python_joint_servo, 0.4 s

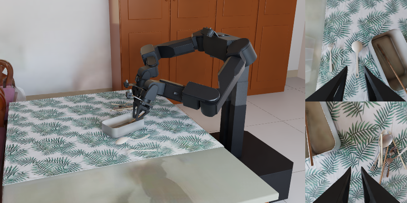R joints -71 27 91 -101 -82 -70 62, 477 -115 100, 28 -2 -96, 8 -100 4, 24. L joints 56 -29 -63 87 48 51 -74, 573 183 127, 50 5 -87, 3 -100 -4, 40. Camera 1042 1681 782, -33 -88 -34, -94 35 0
right.servo_j([-1.245, 0.467, 1.588, -1.761, -1.426, -1.226, 1.088])
right.gripper.move(0.024)
left.servo_j([0.986, -0.500, -1.096, 1.522, 0.843, 0.883, -1.290])
left.gripper.move(0.040)

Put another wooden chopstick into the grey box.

right.servo_j([-1.199, 0.585, 1.551, -1.925, -1.405, -1.330, 1.040])
left.gripper.move(0.041)
